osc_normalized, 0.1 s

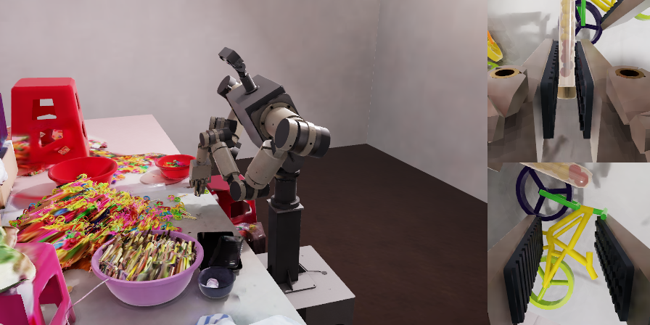R 402 -82 64, 24 13 -96, 47 -88 0, 28. L 426 -28 85, 3 -45 -89, -100 -7 0, 8. Base. Camera 784 1813 898, -28 -90 -34, -95 30 0

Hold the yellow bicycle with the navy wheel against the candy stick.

[0.000, 0.000, 0.000, 0.000, 0.000, 0.000, 0.99, -0.012, -0.008, 0.000, -0.004, 0.004, -0.009, 1.00, 0.000, 0.000, 0.000]
